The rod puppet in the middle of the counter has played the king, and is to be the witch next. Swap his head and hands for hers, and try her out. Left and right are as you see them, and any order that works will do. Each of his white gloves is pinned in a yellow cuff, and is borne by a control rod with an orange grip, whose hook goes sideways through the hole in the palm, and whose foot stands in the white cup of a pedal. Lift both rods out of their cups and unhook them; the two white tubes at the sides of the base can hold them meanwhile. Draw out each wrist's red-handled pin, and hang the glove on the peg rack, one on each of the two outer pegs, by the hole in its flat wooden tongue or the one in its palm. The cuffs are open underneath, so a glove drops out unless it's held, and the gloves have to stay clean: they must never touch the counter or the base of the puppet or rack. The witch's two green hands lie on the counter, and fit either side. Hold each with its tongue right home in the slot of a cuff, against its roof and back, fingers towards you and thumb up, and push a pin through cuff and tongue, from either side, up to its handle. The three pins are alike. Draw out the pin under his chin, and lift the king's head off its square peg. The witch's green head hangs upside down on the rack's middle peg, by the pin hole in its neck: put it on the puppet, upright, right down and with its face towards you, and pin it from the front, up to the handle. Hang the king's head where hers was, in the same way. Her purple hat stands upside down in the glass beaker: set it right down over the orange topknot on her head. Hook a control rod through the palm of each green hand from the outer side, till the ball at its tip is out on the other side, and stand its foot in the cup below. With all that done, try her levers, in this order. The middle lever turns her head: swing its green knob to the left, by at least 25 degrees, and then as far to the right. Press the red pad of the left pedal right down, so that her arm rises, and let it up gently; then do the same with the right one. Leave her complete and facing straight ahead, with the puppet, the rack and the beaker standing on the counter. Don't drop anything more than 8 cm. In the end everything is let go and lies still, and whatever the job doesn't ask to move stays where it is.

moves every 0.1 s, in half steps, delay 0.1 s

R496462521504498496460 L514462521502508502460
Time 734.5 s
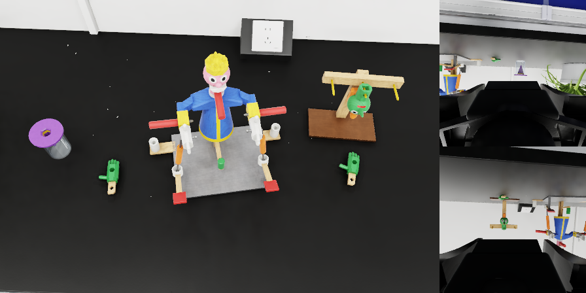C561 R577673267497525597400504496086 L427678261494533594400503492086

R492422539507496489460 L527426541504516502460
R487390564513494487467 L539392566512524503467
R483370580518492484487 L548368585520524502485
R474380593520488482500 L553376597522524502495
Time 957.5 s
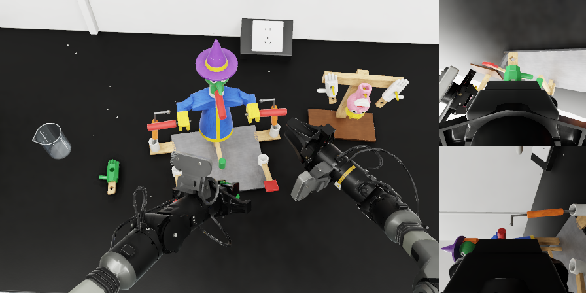C561 R543666358436502577502600500031 L513677328551561561414538535025

R492452497509498511500 L501444526542504512490
R494452497509498511500 L501446524535500504490
R494454497509498511500 L500448522528498501490
R494458497509498509500 L498448522528498499490
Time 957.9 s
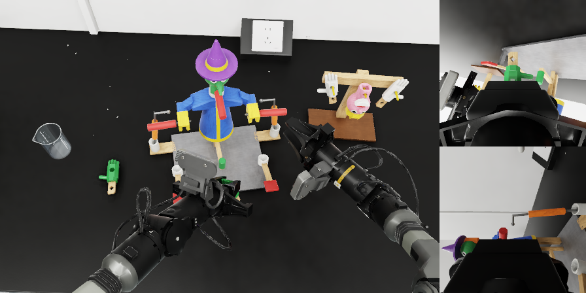C561 R542665358436500577501600500031 L513676329550559563414529541025

R496466498507500507500 L498450522526498499490
R500476500505500506500 L500450522526498497490
R502488500 L500454520524496497490
L500462516520496498490
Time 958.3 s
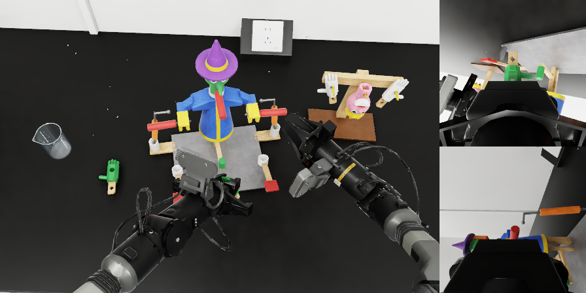C561 R541661357435496576497600504031 L513674330550556566414527543025

L497474512514498498490
L497488508508498499490
L498496504
hold
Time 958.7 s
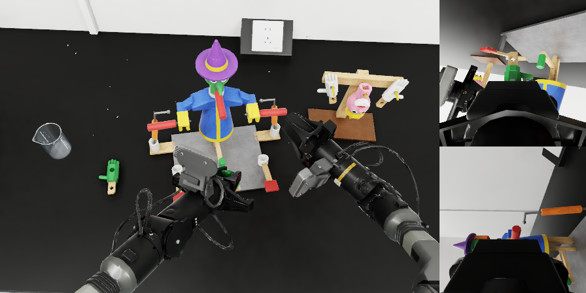C561 R541661357435495576497600504031 L513670332550551570414525544025

hold
L502494504511504509490
L505486508524510517490
L509482509533512525490
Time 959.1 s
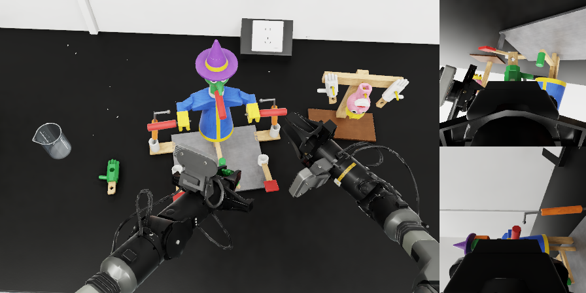C561 R541661357435495576497600504031 L513669332550549571414521546025

L511480511537512526490
L511482511537512526490
L511484511535510526490
L511490509535510526490
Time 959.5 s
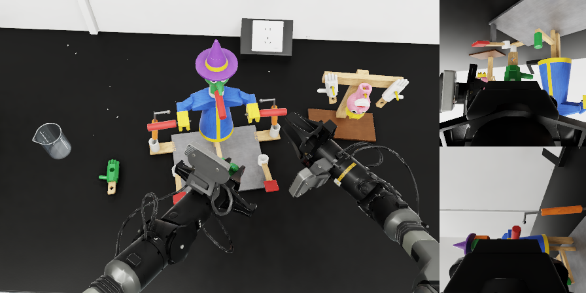C561 R541661357435495576497600504031 L515665334550541576417498555025

L511492509538510530490
L513494509535510528490
L513492509537510528490
L515492506537510528490
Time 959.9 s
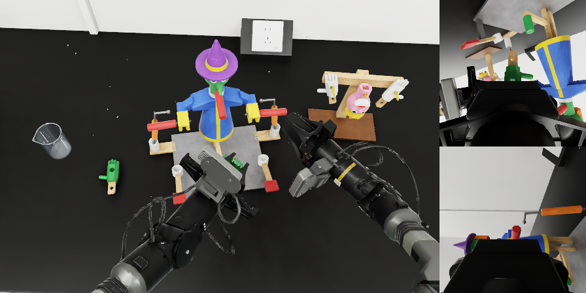C561 R541661357435495576497600504031 L517663335549533580423475558025

L517492506537510528490
L517494504538510530490
L517496504538508530490
L518498502539508528490
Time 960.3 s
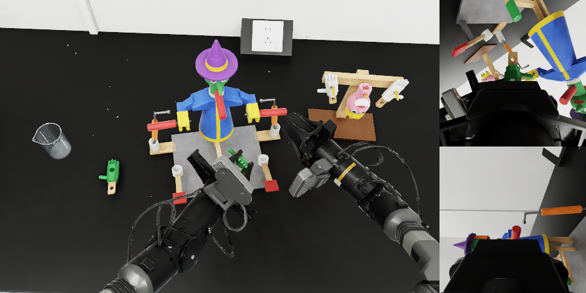C561 R541661357435495576497600504031 L520661335551524583435448555025

L520498502539508528490
L520500502537508528490
L520500500537508528490
L520502500537508528490
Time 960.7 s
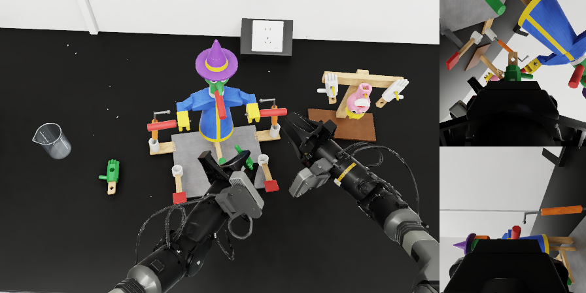C561 R541661357435495576497600504031 L522662336552516584447429547025

L522504498537508528490
L522508498537510528490
L522508498537510528490
L522510498537510526490
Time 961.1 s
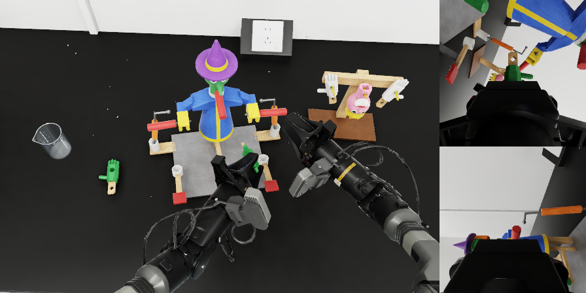C561 R541661357435495576497600504031 L526664335555510583464413534025

L520512500537510526490
L520514502537510526490
L521514504537510526490
L515510512537508526490
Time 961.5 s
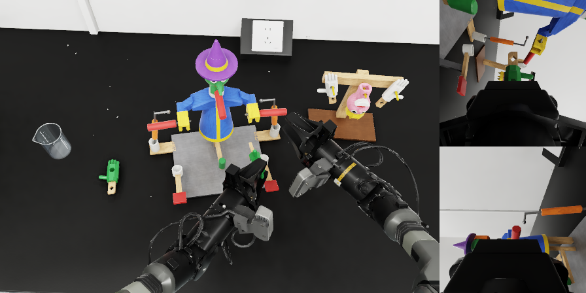C561 R541661357435495576497600504031 L530669334561505579483403519025

L512504519537508524490
L503492532532506517490
L496482539527502509490
L492476539521500504490
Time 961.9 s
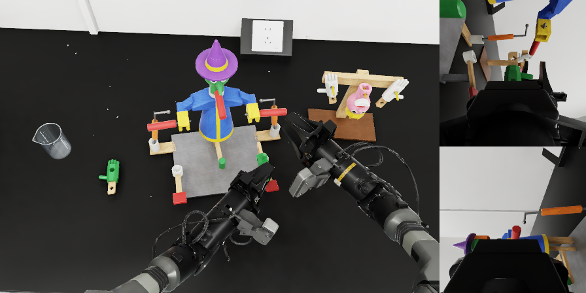C561 R541661357435495576497600504031 L533673336566502575501400502025

L492474533516500500490
L489472527511498495490
L488470523509498493490
L488468523507496491490
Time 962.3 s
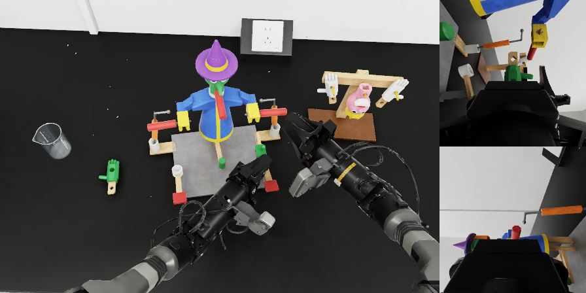C561 R541661357435495576497600504031 L532673340566500575506400495025

L488466523507496489490
L488468521505496489490
L490472517503498492490
L491474513503498492490
